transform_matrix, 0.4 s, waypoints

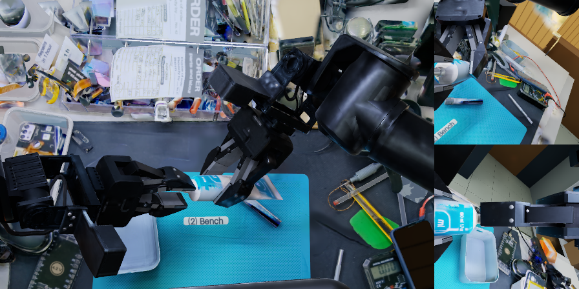R 305 5 158, -61 64 -46, 78 38 -50, 44. L 297 60 190, 5 -84 -54, -62 40 -68, 26. Camera 132 16 1118, 24 -1 -97, -5 -100 0
right matrix: 0.146 0.775 -0.615 0.305 0.669 0.380 0.638 0.005 0.728 -0.505 -0.463 0.158; gripper: 0.044
left matrix: -0.786 -0.616 0.047 0.297 -0.364 0.402 -0.840 0.060 0.499 -0.678 -0.541 0.190; gripper: 0.026

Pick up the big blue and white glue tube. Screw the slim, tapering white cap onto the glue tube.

right matrix: -0.071 0.918 -0.390 0.237 0.797 0.287 0.531 0.000 0.599 -0.274 -0.752 0.106; gripper: 0.000
left matrix: -0.785 -0.617 0.051 0.295 -0.371 0.402 -0.837 0.100 0.496 -0.676 -0.545 0.214
